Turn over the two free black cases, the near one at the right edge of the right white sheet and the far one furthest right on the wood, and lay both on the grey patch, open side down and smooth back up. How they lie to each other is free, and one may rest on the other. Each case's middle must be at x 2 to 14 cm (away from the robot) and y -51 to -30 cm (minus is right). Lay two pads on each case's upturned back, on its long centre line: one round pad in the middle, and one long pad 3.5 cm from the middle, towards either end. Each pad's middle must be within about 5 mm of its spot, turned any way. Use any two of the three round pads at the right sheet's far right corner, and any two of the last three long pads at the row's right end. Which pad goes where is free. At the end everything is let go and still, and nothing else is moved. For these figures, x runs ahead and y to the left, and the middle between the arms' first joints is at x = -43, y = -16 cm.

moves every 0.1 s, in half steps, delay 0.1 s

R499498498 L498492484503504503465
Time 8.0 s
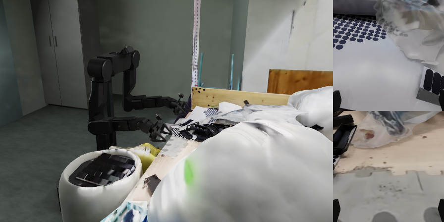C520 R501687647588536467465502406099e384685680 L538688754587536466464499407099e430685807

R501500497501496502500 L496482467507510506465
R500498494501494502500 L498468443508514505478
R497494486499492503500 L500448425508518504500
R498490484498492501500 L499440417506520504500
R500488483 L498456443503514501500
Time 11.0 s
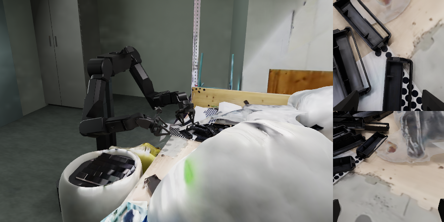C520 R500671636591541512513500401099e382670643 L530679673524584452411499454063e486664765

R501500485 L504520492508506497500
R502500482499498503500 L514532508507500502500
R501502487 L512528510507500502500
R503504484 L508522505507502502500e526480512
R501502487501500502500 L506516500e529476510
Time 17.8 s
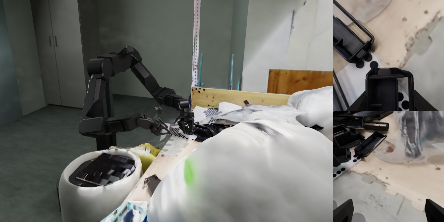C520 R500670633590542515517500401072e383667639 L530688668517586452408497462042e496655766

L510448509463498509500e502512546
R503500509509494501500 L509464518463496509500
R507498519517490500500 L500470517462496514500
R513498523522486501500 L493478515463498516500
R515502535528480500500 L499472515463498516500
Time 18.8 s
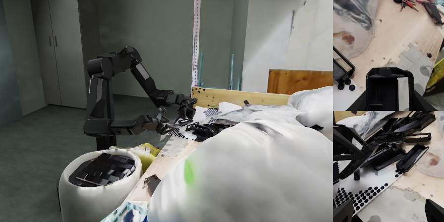C520 R505666645582528549540533415072e392666636 L530671670502543410414455476042e490665780

R517508541530478502500 L503478520465496515500
R520510542530478502500 L506482521465496515500
R518510544533478503500 L505484519466496517500
R520508544533480503500 L509490518468496518500
R521508546530478502500 L504486516466496517500
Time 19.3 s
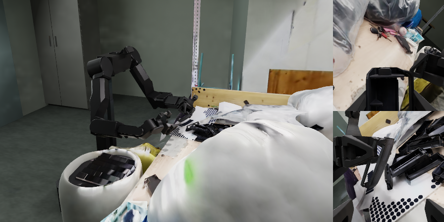C520 R508665653572512569554553435072e400665635 L529663673499515401419442492042e485669782

R519508546530478502500 L506486515466496517500
R523508545531478503500 L500486513465498519500
R520508548529480502500 L498484507465498519500
R526508552525482504500 L498484505465498519500
R528502558518486502500 L500488506468498518500
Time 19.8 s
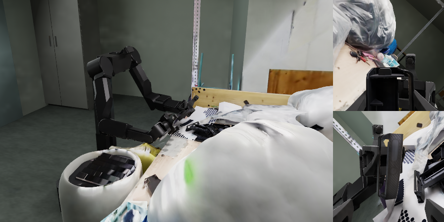C520 R512664663556488582565568465072e413666638 L529656677500480402428432514042e480672782

R532498563513490501500 L501490504472498517500
R528492560508494499500 L501496502483498511500
R525494555 L501504497494498507500
R520494544 L500504500e505498509
R515490535 Le508496510
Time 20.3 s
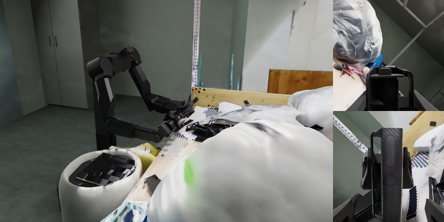C520 R518663674552482583566571474072e420668644 L529654678503465406433430524042e478673779

R512490534 L493506498
R509490531 L505502507
R508492529 L507502508
R508488529 L507500506
R509488531 L507500506
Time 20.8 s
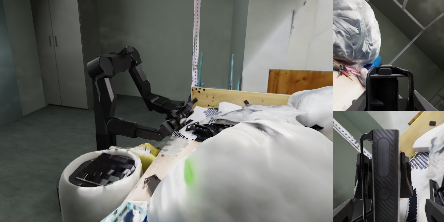C520 R521663677553483583565571474072e422669646 L528654677503464407434429525042e479673779

R507488531 L505500507
R504488528 L505502507
R502488523 L504500505e510494511
R501488519 L504498505e510494509
R501490519
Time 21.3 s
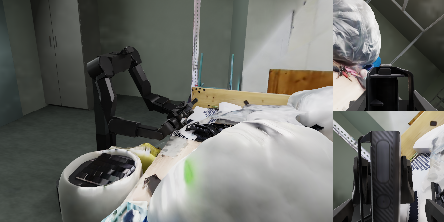C520 R523663680553483583565571474072e423669647 L528655677503464407434429525042e479673780

R501490519 L505492502
R498490518 L504492500
R498490518 L504492500
R498490518 L504492500
R500492517 L504492500
R499492515 L504492500
R499492513 L504494500
R500492511 L503496501
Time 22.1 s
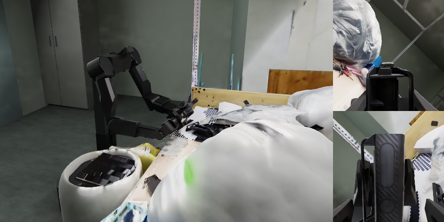C520 R523663681552482583565571474072e424669648 L528655677503465407434429525042e480672780

R498492511
R499494509
R499494509
R499494509
R499496509
R499496509
R499496509
R499496509
R499496509
R499496509
R498496507
R500498504
hold
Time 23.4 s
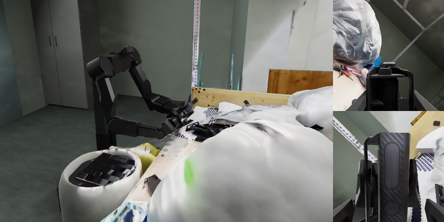C520 R523662682551482584566570474072e424670648 L528654677503465407434429525042e480672780

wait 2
R500500500501498502494
R500500500501498502494
R502500499500500500488
R501498497500500500488
R501498497500500500488
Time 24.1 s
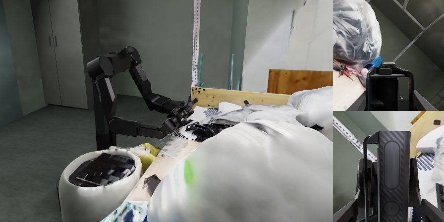C520 R523662682551482584566571475059e424669648 L528655677503465407434429525042e480672780

R501498497502500499488
R500498496500500500488
R503500497500502500488
R501500497500502500488
R501500497500500500488
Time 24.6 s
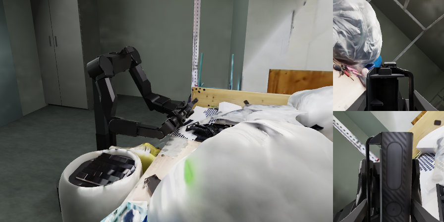C520 R523662682551482584566571475041e424669648 L529655677503465406434429524042e480672780

R499500496500500500494
R500500496500500500494
R500500496500500500494
R502500495502502499504
R502500495
R502500495
R501502497
R502502495
hold
L500500500500500500531
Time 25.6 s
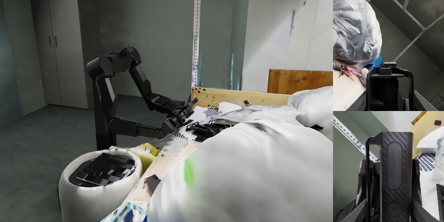C520 R523662682551482584566570475041e424669648 L528655677503465406434429524042e480672780

L500500500500500500531
L500500500500500500522
L500500500500500500505
hold
hold
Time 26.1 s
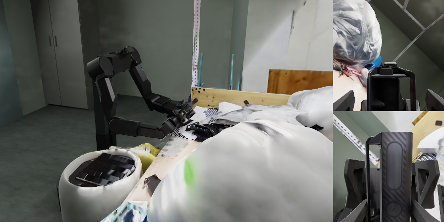C520 R523661683551481584567570475041e424670648 L528655677503465406434429524071e480672781

hold
L500502504
L500504511
R499502496 L499516537
R496502495 L497528561501500504500
R496502495 L496536565504500505500
R485510471494502507500 L492544565508498516500
R472518448489504510500 L489540564508498529500
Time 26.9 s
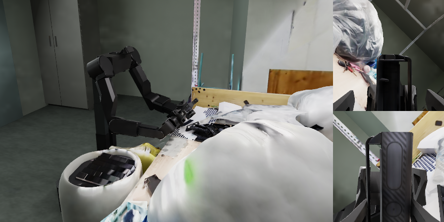C520 R523662683551482584566571475041e424669648 L530659687505467406436426523071e478674789

R471514451490504508500 L485526546505500519500
R474512458485508512500 L484524538506500517500
R480516469477512519500 L489524534507500525500
R474512463472512521500 L488514530504500516500
R472506453471514519500 L489512517
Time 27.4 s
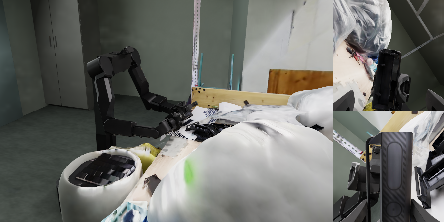C520 R520667673558502582552576461041e417667641 L529666698511475404453414517071e472676799

R474506458471512519500 L492500503
R473506467473512519500 L494498500
R474510465471512519500 L494502500
R472508465473510520500 L496502501
R474510465472510521500 L496502501
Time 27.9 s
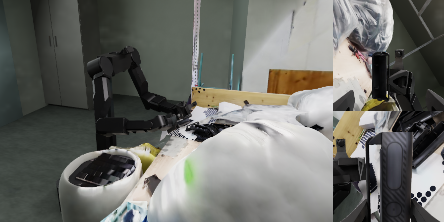C520 R517672661564533569530572438041e408662633 L529666699512475404453413517071e471677801

R475512467472510521500 L496502501
R477510468472510521500 L496502500
R478512470470510524500 L496502501
R479508472472508523500 L494502500
R483500470471508519500 L494502500
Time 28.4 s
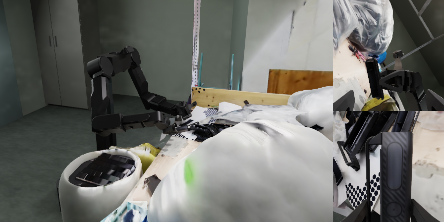C520 R512678650561562549504560420041e405657627 L529666699512475404453413517071e471677801

R484502468471510519500 L494502500
R481506471472508521500 L496504500
R483508470472508521500 L496504500
R484506468472510521500 L496504500
R484506468472510523500 L496504500
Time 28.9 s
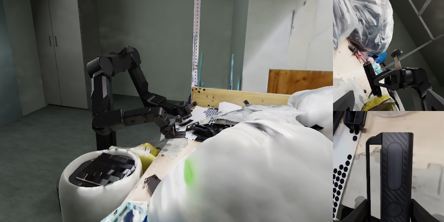C520 R509682640550583525484537409041e408652623 L528666699512475404453413517071e471677801

R484508468472508523500e521456471 L496504500
R485508465472510523500e525450469
R480512458468510524500
R483526466474508522500
R485538476482508520500
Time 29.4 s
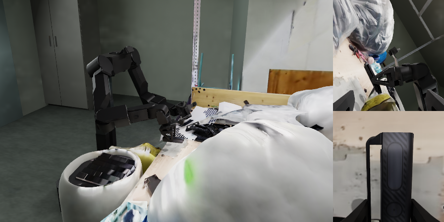C520 R506684632533594499469510405041e414644619 L528667699512475404454413517071e470677801

R486534480488508513500e515476488
R493532494496502506500e509478490
R493526494
R488528485
R487528488
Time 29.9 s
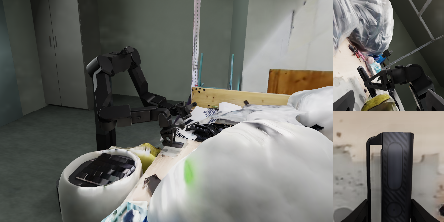C520 R505691630527596492466501406041e417641618 L528667699512475404454413517071e470677801

R487528494
R486532497e500490494
R485534501e500490496
R484528491496500508500
R492510484
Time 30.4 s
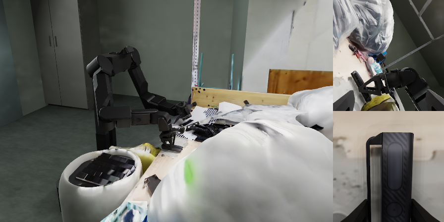C520 R504697631525597493467502406041e418641618 L528667699512475404454413517071e470677801

R495504487
R494502489
R495502491
R495502491
R495502491
R495502491
R495502491
R495502491
R495502493
R496500495
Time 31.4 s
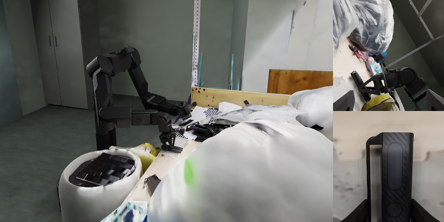C520 R504697629524597492466501406041e418641618 L528667699512475404454413517071e470677801

hold
hold
hold
hold
hold
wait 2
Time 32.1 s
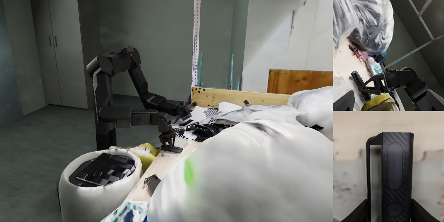C520 R504697629524597492466501406041e418641618 L528667699512475404454413517071e470677801

hold
R500500500500500500518
R501502502500500500518
R501502502500500500513
hold
hold
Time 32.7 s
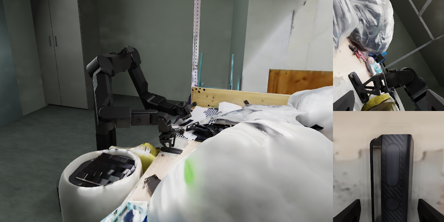C520 R504697629524597492466501406057e418641618 L528667699512475404454413517071e470677801

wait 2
R501498502
R499494503
R504458505
R511422507
R542420521497498492500
R564444540496496489500e557474505
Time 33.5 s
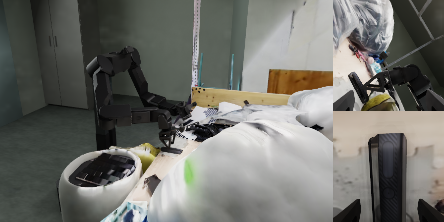C520 R503693628521597492463500407057e418639617 L528667699512475404454413517071e470677801

R565478561500496494500e570484517
R568490569501494497500
R569490555500498496500
R568492545
R549494535
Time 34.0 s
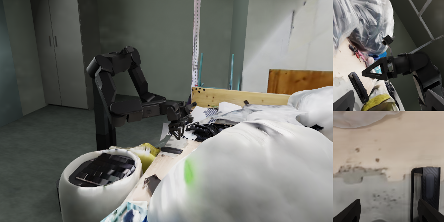C520 R519684639527596490464500407057e433635621 L528667699512475404454413517071e470677801

R552492536499500496500e556482524
R559492538e559478527
R569488547499500498500
R554490542
R548496538499500498500
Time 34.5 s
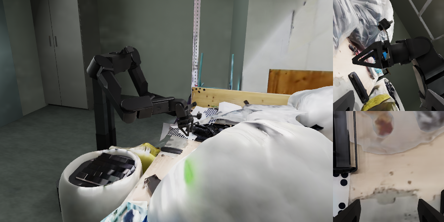C520 R532682649529595490464501407057e447633628 L528667699512475404454413517071e470677801

R550496533
R556492537499500496500
R551488539
R532494524e534480524
R524506514e525484516
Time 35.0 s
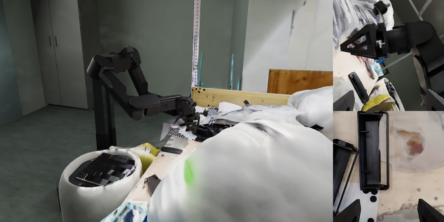C520 R542682655531594489464501407057e456632635 L528667699512475404454413517071e470677801

R519508512
R514514516
R512516515500500500500
R510516516
R510516516
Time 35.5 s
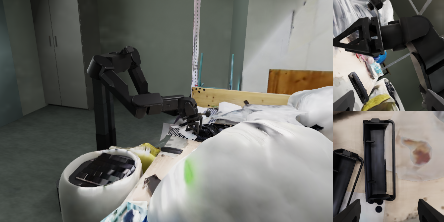C520 R545683656532594488462500407057e459630638 L528667699512475404454413517071e470677801

R511516517
R506516517
R503512514
R500510513
R500508513
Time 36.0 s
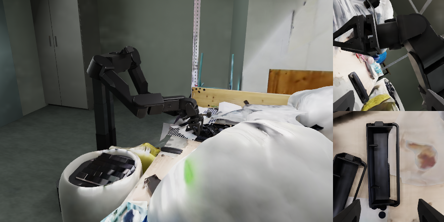C520 R547685657532594487462500407057e461631640 L528667699512475404454413517071e470677801

R500508513
R500508513
R500508511
R498506507
R498508507
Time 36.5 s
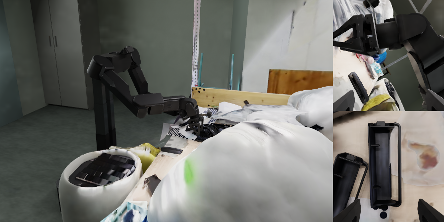C520 R547685658532594487463500407057e461631640 L528667699512475404454413517071e470677801

R498508507
R498508507
R498506507
R499506509
R498506507
R500504506
R500504506
R500504504
R500504506
R500502504
R500504506
R500502506
R500502504
R500502504
R500502504
R500504504
R500502504
R502522506
R504538505
R502548506503500501500
R501540502
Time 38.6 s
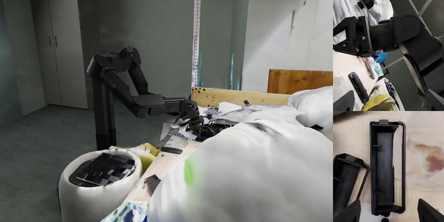C520 R548689658532594487464500407057e461632642 L528667699512475404454413517071e470677801

R499524498
R502514499
R501514504
R500518504
R500518504
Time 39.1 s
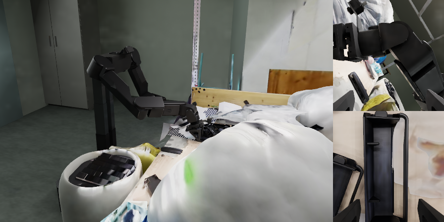C520 R548695658532594487464499407057e461635644 L528667699512475404454413517071e470677801

R501516504
R501516504
R500512504
R499506503
hold
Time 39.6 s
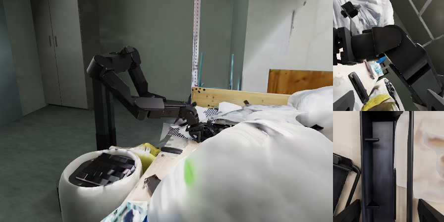C520 R548698658532594487464499407057e461636645 L528667699512475404454413517071e470677801

hold
hold
hold
hold
hold
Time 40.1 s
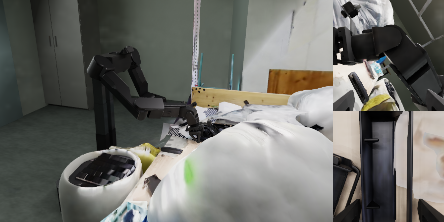C520 R548698658532594487464500407057e461636645 L528667699512475404454413517071e470677801

R501500502500498500494
R501500502500498500494
R500500500500500500488
R500500500500500500488
R500500500500500500488
R500500500498500501488
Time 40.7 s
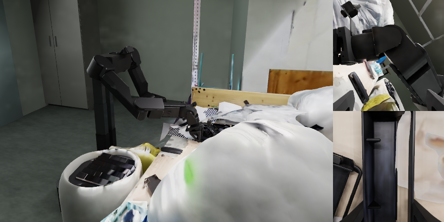C520 R548698658532594488464500407042e461636645 L528667699512475404454413517071e470677801

R500500500500500500494
R500500500500500500494
R500500500500500500494
R500500500498500501504
R500498500
R500494500
R504464500
R508434499
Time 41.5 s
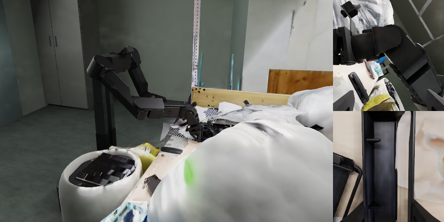C520 R548698658531594488464500407042e461636645 L528667699512475404454413517071e470677801

R510432498
R511424500505494485500
R499430498515494484500
R487442499524492478500
R479460508527490475500
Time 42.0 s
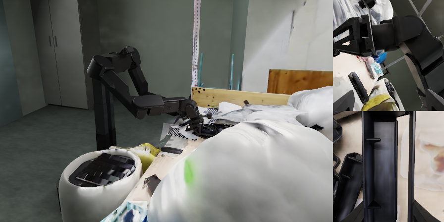C520 R549686660536593496466510407042e459634640 L528667699512475404454413517071e470677801

R470478517530488476500
R470478517530488476500
R475468513529488474500
R474466510529490474500e433542480
R473470508529490474500e433544486
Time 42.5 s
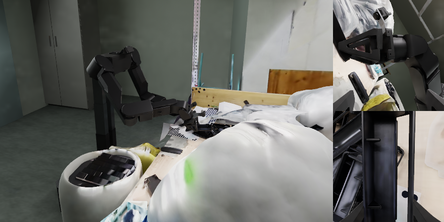C520 R543681665553581525480540411042e444643632 L528667699512475404454413517071e470677801

R473472512532490476500
R472472506527492475500
R474470503527492475500
R470472507528490477500
R472476506528492477500
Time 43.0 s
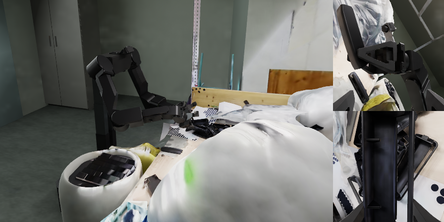C520 R538676670564558551499567426042e431652631 L528667699512475404454413517071e470677801

R472474506528492477500
R472480504528492477500
R473482501527492480500
R474488499527494481500
R477490502529494481500
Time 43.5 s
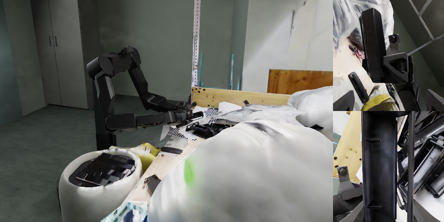C520 R531668675567526570523582448042e422659634 L528667699512475404454413517071e470677801

R479492506529492481500
R480492514529490481500 L502494478
R480490514530492483500e496532540 L505488456
R482496509525494487500e497530537 L507480431
R486496509523494487500 L510468417
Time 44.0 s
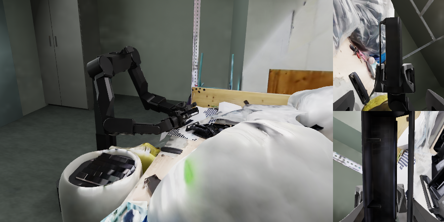C520 R525664678563493578542587474042e418665639 L528666696512476404454413516071e471677799

R493496505514496491500 L507478433
L506486447
L507494450
L507488449
L503486456
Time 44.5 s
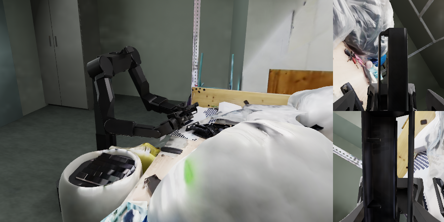C520 R524663679561483578547586482042e419668643 L530662683512475404454413517071e475676788

L504490464
L504494471
L502492471
L500490472
L502492471
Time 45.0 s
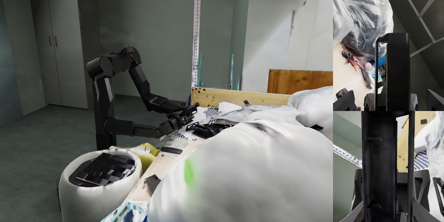C520 R524663679560483578547586482042e419668643 L531660678512475404454413517072e477674783

L502492471
L501492474
L499494481
L501496485e515490494
L500496489e516490496
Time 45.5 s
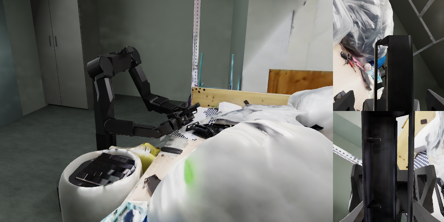C520 R524663679560483578547586482042e419668643 L531660675512475404454413517072e478674781

L501496491
L505494496
L504494494
L504494494
L504494494
L505494496
L505494496
L505496496
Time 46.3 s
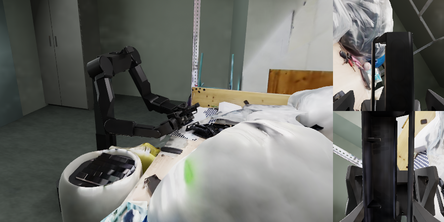C520 R524663679560483578547586482042e419668643 L530660673511475404454413517072e479673780

L503498497
L503500497
L503498497
L503500497
L503498497
L503498497
L503498497
L503498497
L503498497
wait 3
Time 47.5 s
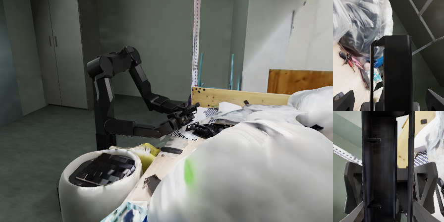C520 R524663679560483578547586482042e419668643 L530659673511475404453413517072e479673780

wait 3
L501500502500500500494
L500500500500500500494
L500500500500500500488
L500500500500500500488
L500500500502500499488
L500500500500502500488
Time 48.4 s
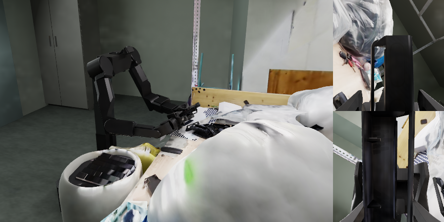C520 R524663679560483578547586482042e419668643 L530659673511475404454413517054e479673780

L498498501499502498488
L500500500499500498488
L500504500502500499488
L500504500502500499488
L500502500500500500494
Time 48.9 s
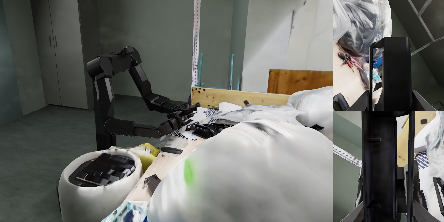C520 R524663679560483578547586482042e419668643 L531659673511474404454413518041e480672780

L500502500500500500494
L500504500502500499494
L500504500502500499504
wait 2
R500500500500500500519
R500500500500500500519
